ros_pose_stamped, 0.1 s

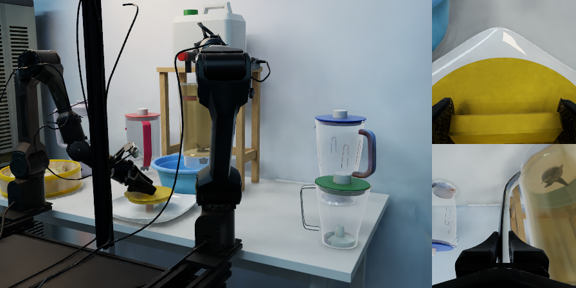R 268 -205 296, 71 7 -70, -4 100 5, 13. L 161 8 75, 58 -62 -52, -74 -68 -2, 66. Camera -817 -725 421, 87 46 -18, 47 -88 -1
right_pose: {position: {x: 0.2682, y: -0.2050, z: 0.2956}, orientation: {x: -0.009, y: 0.921, z: 0.032, w: 0.388}}
right_gripper: {position: 0.0128}
left_pose: {position: {x: 0.1606, y: 0.0076, z: 0.0750}, orientation: {x: 0.797, y: -0.354, z: 0.451, w: 0.190}}
left_gripper: {position: 0.0661}

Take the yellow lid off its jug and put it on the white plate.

right_pose: {position: {x: 0.2683, y: -0.2049, z: 0.2957}, orientation: {x: -0.009, y: 0.921, z: 0.032, w: 0.388}}
right_gripper: {position: 0.0000}
left_pose: {position: {x: 0.1646, y: 0.0100, z: 0.0647}, orientation: {x: 0.799, y: -0.335, z: 0.461, w: 0.190}}
left_gripper: {position: 0.0264}
